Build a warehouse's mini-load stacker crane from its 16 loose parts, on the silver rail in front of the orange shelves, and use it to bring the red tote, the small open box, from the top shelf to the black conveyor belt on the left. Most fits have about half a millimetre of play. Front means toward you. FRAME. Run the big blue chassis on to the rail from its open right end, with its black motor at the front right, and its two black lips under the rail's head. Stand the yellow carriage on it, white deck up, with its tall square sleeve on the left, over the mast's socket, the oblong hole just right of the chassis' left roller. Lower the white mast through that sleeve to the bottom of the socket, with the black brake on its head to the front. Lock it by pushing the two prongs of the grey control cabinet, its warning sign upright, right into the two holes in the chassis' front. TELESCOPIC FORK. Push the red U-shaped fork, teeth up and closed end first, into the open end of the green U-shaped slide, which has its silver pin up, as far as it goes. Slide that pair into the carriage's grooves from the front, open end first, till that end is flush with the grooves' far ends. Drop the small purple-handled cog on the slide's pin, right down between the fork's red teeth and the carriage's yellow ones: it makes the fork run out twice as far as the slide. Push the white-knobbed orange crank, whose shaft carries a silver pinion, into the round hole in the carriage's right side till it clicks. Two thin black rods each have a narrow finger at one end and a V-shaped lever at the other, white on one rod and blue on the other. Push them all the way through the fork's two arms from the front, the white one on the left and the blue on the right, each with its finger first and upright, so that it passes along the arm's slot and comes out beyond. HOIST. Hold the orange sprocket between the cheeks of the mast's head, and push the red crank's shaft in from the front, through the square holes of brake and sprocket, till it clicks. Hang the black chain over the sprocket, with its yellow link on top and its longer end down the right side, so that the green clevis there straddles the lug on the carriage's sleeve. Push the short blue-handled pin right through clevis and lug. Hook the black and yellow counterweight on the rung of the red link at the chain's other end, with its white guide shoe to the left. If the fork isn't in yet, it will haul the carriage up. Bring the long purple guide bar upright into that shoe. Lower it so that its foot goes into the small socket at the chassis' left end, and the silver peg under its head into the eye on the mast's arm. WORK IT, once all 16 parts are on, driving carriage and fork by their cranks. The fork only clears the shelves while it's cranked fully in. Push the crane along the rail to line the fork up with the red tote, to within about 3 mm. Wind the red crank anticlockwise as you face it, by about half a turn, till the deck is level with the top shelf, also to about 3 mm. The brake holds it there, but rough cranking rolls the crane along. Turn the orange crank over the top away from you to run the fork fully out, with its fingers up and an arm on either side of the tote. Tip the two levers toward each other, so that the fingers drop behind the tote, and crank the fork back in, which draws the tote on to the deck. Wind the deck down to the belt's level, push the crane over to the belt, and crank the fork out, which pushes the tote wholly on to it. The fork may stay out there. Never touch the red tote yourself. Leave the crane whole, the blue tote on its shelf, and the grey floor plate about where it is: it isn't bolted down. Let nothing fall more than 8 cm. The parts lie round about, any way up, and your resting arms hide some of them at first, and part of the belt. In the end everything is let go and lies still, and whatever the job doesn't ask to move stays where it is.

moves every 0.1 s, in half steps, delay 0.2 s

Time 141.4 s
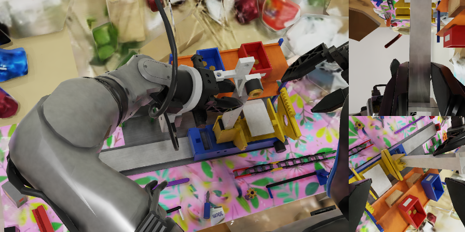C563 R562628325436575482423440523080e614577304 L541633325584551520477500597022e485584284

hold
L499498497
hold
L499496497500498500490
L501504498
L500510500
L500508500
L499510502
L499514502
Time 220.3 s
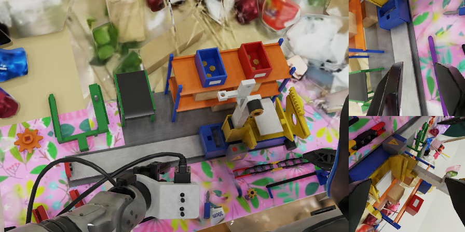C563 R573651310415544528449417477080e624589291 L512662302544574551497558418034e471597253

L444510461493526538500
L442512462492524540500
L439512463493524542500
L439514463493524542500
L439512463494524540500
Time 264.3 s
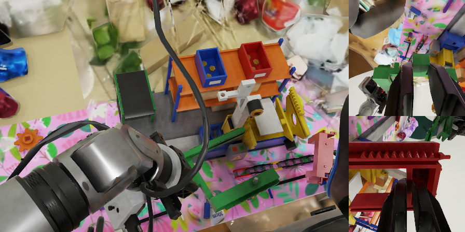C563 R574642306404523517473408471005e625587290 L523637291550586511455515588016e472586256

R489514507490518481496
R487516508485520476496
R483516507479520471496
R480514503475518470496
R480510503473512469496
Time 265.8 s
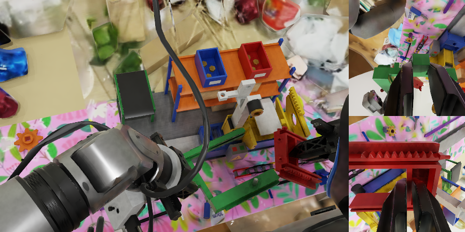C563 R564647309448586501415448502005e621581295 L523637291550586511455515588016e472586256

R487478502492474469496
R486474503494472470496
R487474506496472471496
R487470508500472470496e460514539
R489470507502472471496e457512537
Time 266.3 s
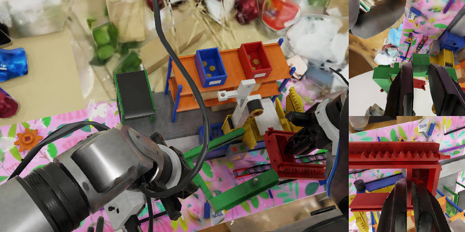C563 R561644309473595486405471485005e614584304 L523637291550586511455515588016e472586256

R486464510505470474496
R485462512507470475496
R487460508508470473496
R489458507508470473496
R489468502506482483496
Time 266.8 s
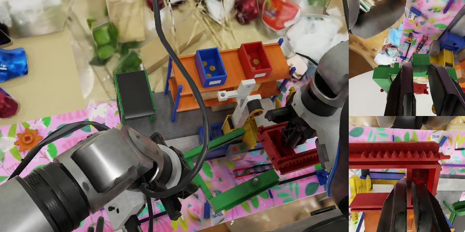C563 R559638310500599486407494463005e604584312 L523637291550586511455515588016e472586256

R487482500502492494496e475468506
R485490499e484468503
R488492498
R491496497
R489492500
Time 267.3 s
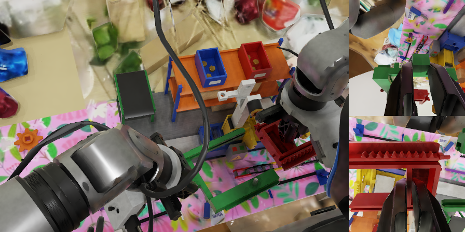C563 R558635310510599488411503455005e598580315 L523637291550586511455515588016e472586256

R489490502
R489490502
R489490502
R490492503
R490492503
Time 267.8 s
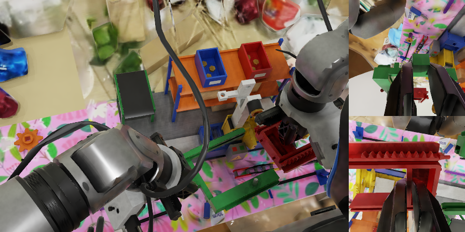C563 R558635310510599488411503455005e597580315 L523637291550586511455515588016e472586256

R490492503
R493492502
R493492502
R493492502
R493494502
R495494502
R495494502
R495494502
R495494502
R495494502
R495494502
R496496501
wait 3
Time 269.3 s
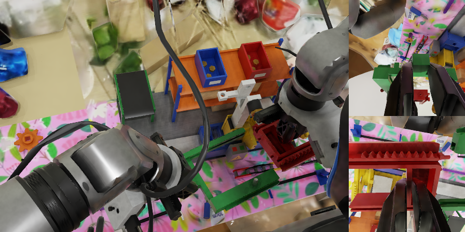C563 R557634310508599488411502455005e597579315 L523637291550586511455515588016e472586256

R496500501
R492502497499500502496
R492502497
R494500500
R494500498e489482500
R492500497e487478500
R498504495
R502508494
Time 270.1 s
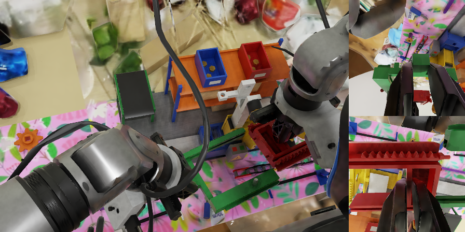C563 R554633310506599490411501454005e596578315 L523637291550586511455515588016e472586256

R503506499
R503504499
hold
hold
hold
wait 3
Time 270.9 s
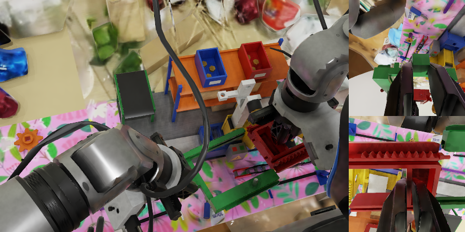C563 R555634309507599488411501455005e595577315 L523637291550586511455515588016e472586256

hold
R502500501
R504500501
R508502503
R509502503
R506500502
R500500500
R496500499e492486499
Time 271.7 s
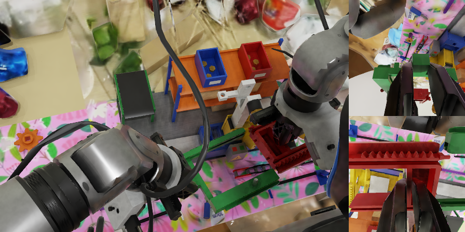C563 R555634309507599487411501455005e595577315 L523637291550586511455515588016e472586256

R494500500e489486500
hold
hold
hold
hold
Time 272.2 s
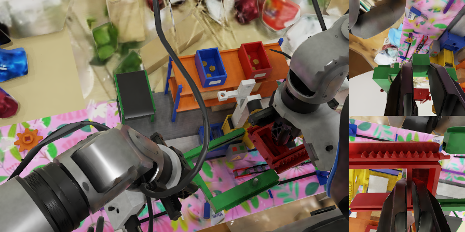C563 R555635309507599488411501455005e594575315 L523637291550586511455515588016e472586256

R497500501
R497500501499500502496
R496500499
hold
R497500497
R495500496
R495500496
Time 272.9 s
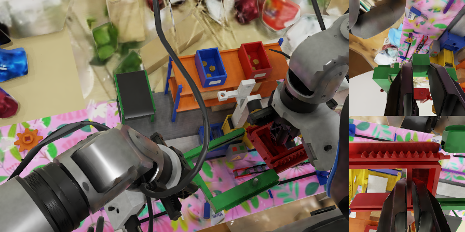C563 R554635309507599488411501455005e594575315 L523637291550586511455515588016e472586256

R495498496
R495498496
R495498496
R493498495e489490500
R493498495e489488500
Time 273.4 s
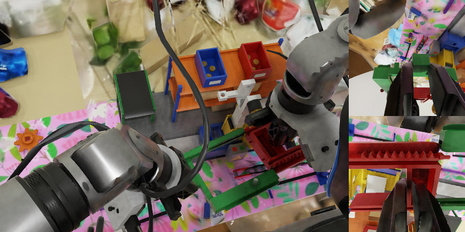C563 R554635309507599488411501455005e593575315 L522637291550586511455515588016e472586256

R490498492
R489500490
R485498488
R484498490
R483496488 L503498503
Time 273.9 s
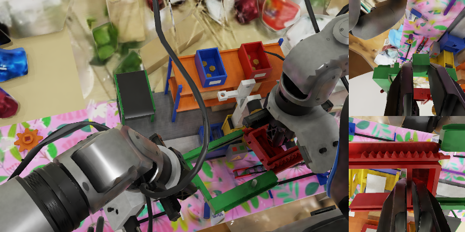C563 R553635309509599490411503454005e591574315 L522638291549586510454515588016e472586256

R481496487494500504496 L503498503
R478496485494502506496 L503496503
R478496485495502507496 L503496503
R500500500500500500496 L505496504
R500500500 L507496505
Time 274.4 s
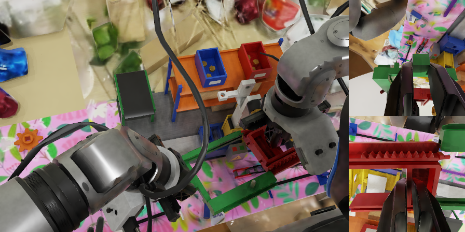C563 R553635308511599490411506454005e590574316 L522638290549587510454516587016e472586256

L507496505
R496500499 L505496504
R494500498 L505496504
R495500496 L505496504
R498500499 L505496504
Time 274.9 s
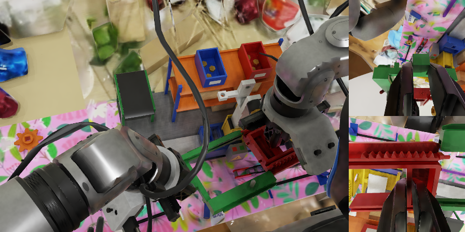C563 R553635308512599490411506454005e590574316 L522638291549587510454515588016e472586256

R500500500 L505496504
R502500501 L505496504
L504496501
R502500501499500504496 L504496501
R504502501 L504498501
R504502501496500505496
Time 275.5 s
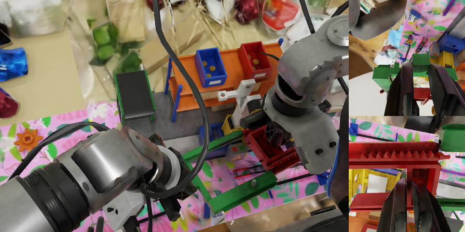C563 R553635309511599490411505454005e590574315 L522638291549587511454515588016e472586256

R504502501
hold
hold
hold
hold
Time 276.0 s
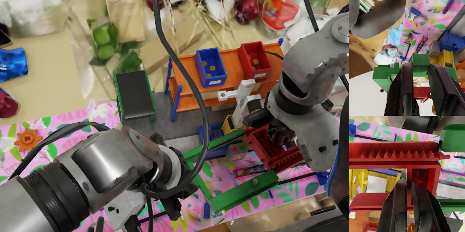C563 R554635309509599488411503455005e592574315 L522637291550586511455515588016e472586256

hold
hold
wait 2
R500498500499502502496
R501498498
R503498499501502504496
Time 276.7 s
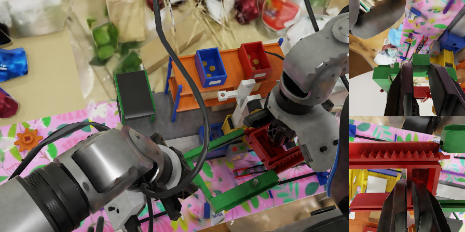C563 R554635309509599487411502455005e592574315 L523637291550586511455515588016e472586256

R503498499
hold
hold
hold
hold
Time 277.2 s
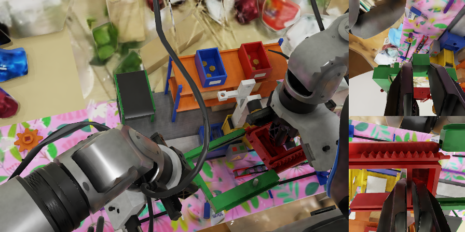C563 R554635309506599487410500456005e593574315 L523637291550586511455515588016e472586256

hold
hold
R501500498499500502496
R499498497
hold
R497500497
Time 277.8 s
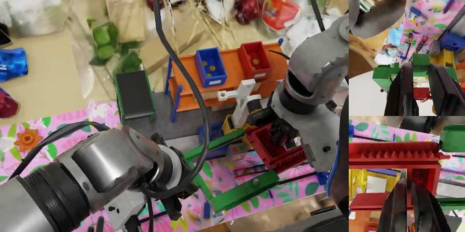C563 R554635309506599487410500456005e593574315 L523637291550586511455515588016e472586256

R494500498
R495500496
R495500496
R494500498
R492500497
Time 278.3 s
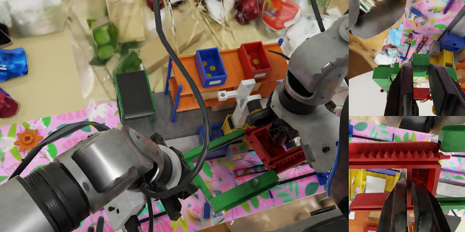C563 R554635308506599488410500456005e593574315 L522637291550586511455515588016e472586256

R492500497
R494500498
R496500499
hold
hold
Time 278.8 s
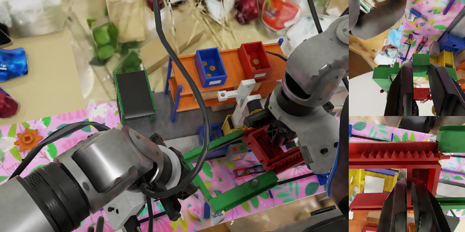C563 R553635308506599488411500455005e593574315 L522638291549586511455515588016e472586256

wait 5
R499498497
R499496497
R497496497
R495498496
R493498495
R493498495
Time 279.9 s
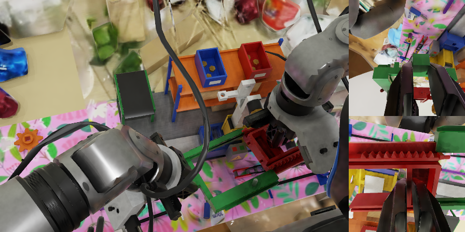C563 R553635308507599488411501455005e592574315 L522637291550586511455514588016e472586256

R491498495
R489498494
R491498495
R491498495
R493498495
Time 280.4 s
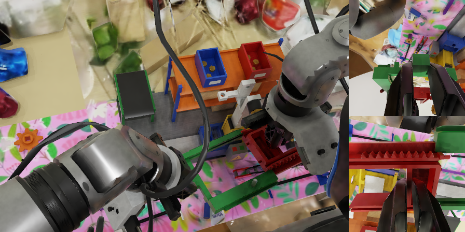C563 R552635308508599488411502455005e591574315 L522637291549586511454515588016e472586256

R493498495
R498498499
R500498500
hold
R496498499
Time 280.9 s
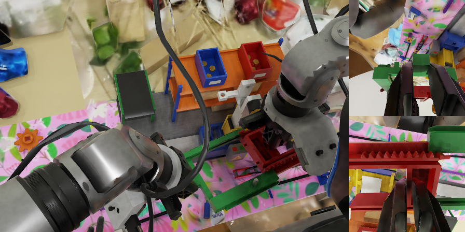C563 R551635307506599487410500455005e591574315 L523637291550586512455514588016e472586256

R493498495
R491498495
R491498497
R491498497
R491498497
R487496495
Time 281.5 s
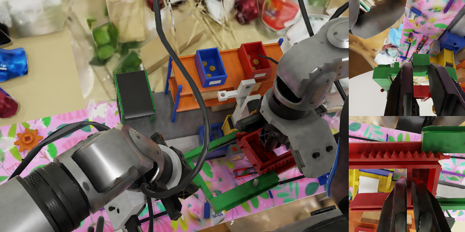C563 R550635306506599487411500455005e589574316 L523637291550586511455515588016e472586256

R485496495
R491496497
hold
hold
hold
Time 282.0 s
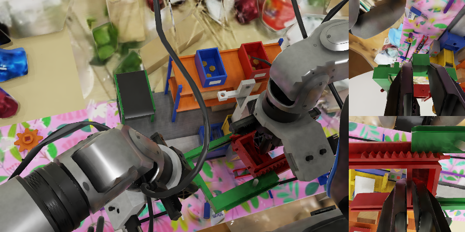C563 R548635305506599487411500455005e588574316 L523637291550586511455515588016e472586256

R499498502500500500514
R499498502500500500505
hold
hold
hold
hold
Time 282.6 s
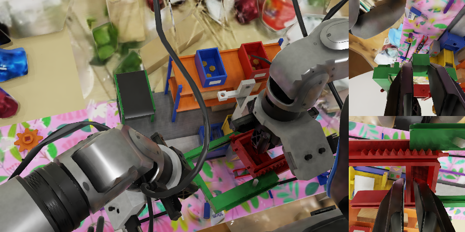C563 R547634306505599487410499456009e588574316 L523637291550586511455515588016e472586256

hold
R499502497
R495500496
R491500495
R491500497
R482500491
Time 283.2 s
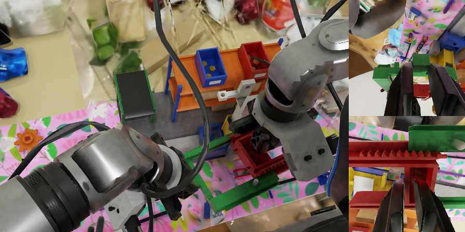C563 R547634305506599487411499455009e587574316 L523637291550586511455515588016e472586256

R476500489
R478500490
R479498492
R479498492
R477498492
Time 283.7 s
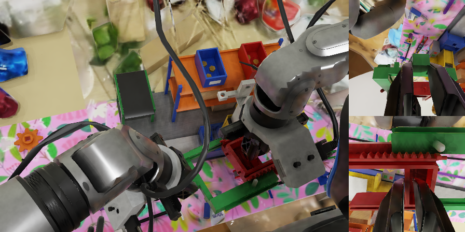C563 R543635303506599487411500455009e583574316 L522637291550586511455515588016e472586256

R483500494
R485500495
R485498495
R483498494
R485498495
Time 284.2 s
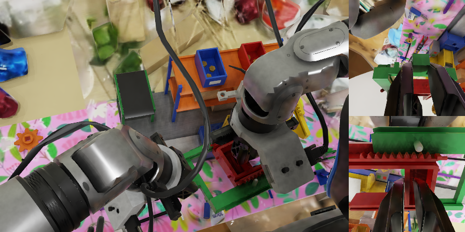C563 R540635301506599487411500455009e579574316 L523637291550586511455515588016e472586256

R487500495
R486500497
R488500498
R488498498
R489498496
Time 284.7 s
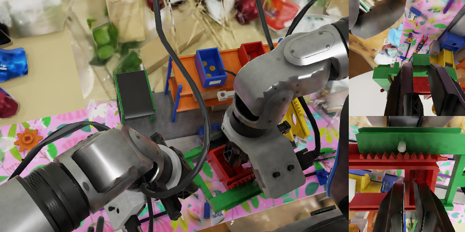C563 R537635300506599487411500455009e576574316 L523637291550586511455515588016e472586256

R487498495
R487498495
R488498498
R490498498
R490500498
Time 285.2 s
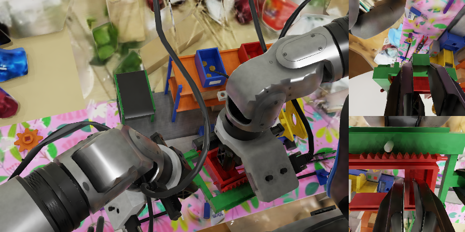C563 R535634299506599487411500455009e574574316 L523637291550586511455515588016e472586256

R491500497
R489500496
R492498499
R496498501
hold
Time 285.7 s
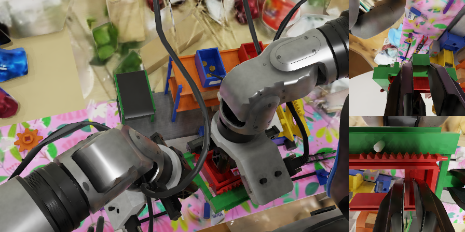C563 R533634298506599487411500455009e573574316 L523637291550586511455515588016e472586256

hold
R497498501500500500491
R497498501500500500491
hold
hold
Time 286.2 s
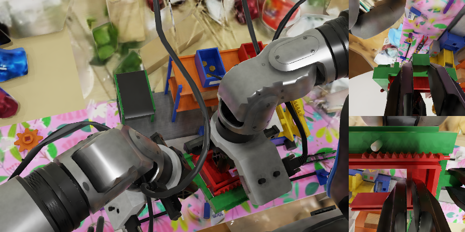C563 R533634298506599487411500455005e572574316 L523637291550586511455515588016e472586256

hold
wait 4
L500500500500500500514
L500500500500500500513
L500500500500500500509
hold
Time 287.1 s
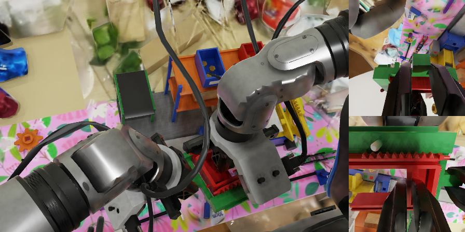C563 R533634298506599487411500455005e573574316 L523637291550586511455515588026e472586256

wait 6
R513498500 L496496501
R523494502 L494490500
R532492501 L492488499
R534492500 L491486501
R530492498 L492488499
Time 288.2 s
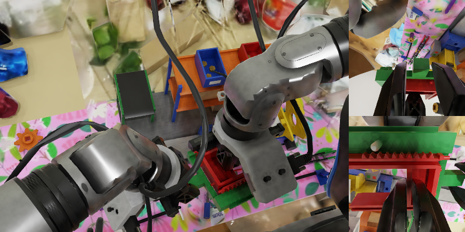C563 R536633299506599487410500455005e575573316 L522636291551586511455516588027e472585255

R530494500 L487482500
R530494500 L484478498
R533496502 L481474499
R534496500 L480472497
R532496501 L481474499
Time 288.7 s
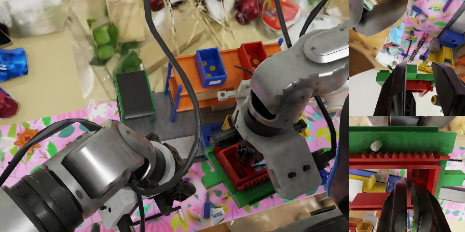C563 R542631299506599487410499456005e582571316 L520632290551585510455516588027e472583252

R532498501 L487484502
R535498504 L492494504
R537498505 L494500504
R537500503 L494500504
R538502501 L494500504
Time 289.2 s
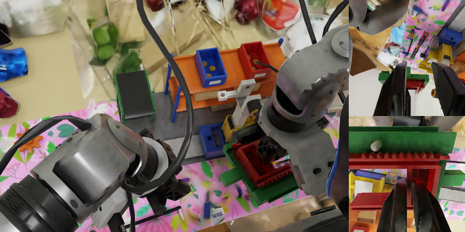C563 R549629300505599487410499456005e589570314 L518629289551586510456516588027e472582250

R538502501 L496500505
R537502503 L496500505
R537502505 L497500503
R538504505 L495500502
R539504504 L495500502
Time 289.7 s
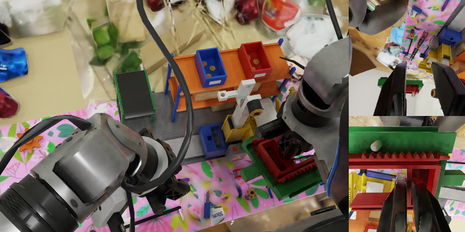C563 R556628302505599487410499456005e597570312 L518629290551586510456516588027e472582250

R539504504 L497500503
R537504503 L497500503
R537504503 L497500503
R531504503 L497500503
R531504503 L497500503
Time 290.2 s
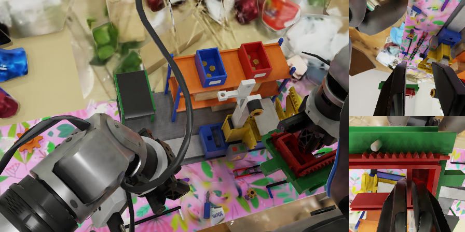C563 R563628304505599488410499456005e604570309 L518629290551586510456516588027e472582250

R533506503 L497500503
R535506509 L497500503
R537508509
R537506509
R538506507
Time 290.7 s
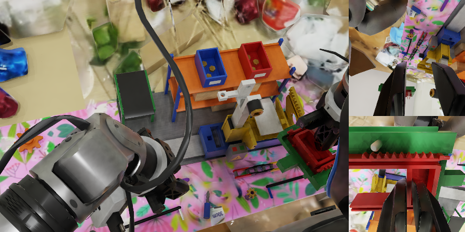C563 R569628306505599488411499455005e609571306 L518629290550586511455515588027e472582250

R538506507
R530508505
R528508506496498499496
R530510506498496499496
R535510510498496499496
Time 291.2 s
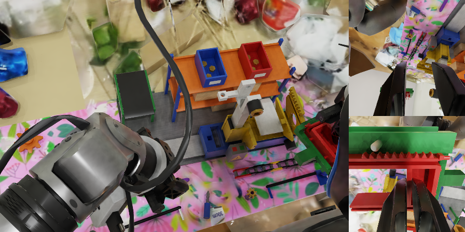C563 R575629308505599488411500454005e613571302 L518629290550586511455515588027e472582250

R535510510496494499496
R535510510496494499496
R535510510498494499496
R535510510
R523506506
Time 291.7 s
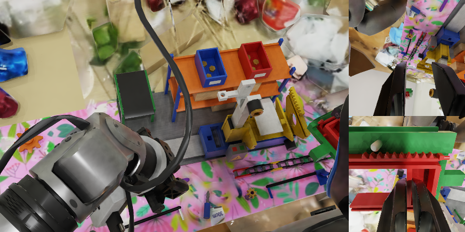C563 R582630311506599489413499451005e615572301 L518629290550586511455515588027e472582250

R523508508498492499496
R524512511498488499496
R531514515498486499496
R529514515498486499496
R530514517498486499496
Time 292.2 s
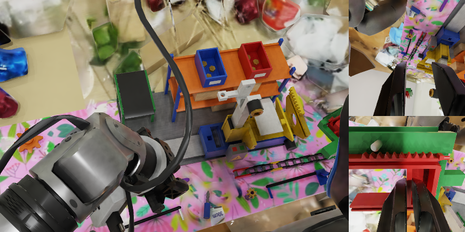C563 R587632314506599489416499446005e616573300 L518629290550586511455515588027e472582250

R530514517500486500496
R523508513501490498496
R522508515501488498496
R520512516500488500496
R527518520501486498496
